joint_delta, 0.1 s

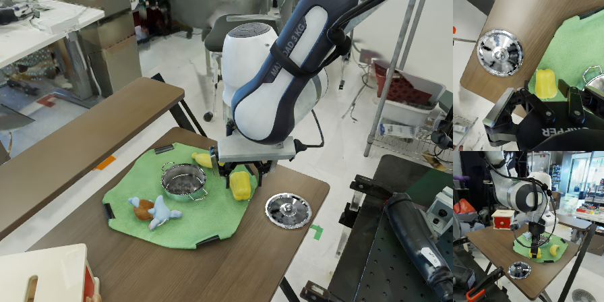R joints -9 44 2 -114 -4 159 49, 582 -63 35, -1 1 -100, 79 61 0, 66. Camera 300 456 620, 41 -65 -64, -85 -53 0

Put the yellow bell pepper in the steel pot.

R503515498519499497504500
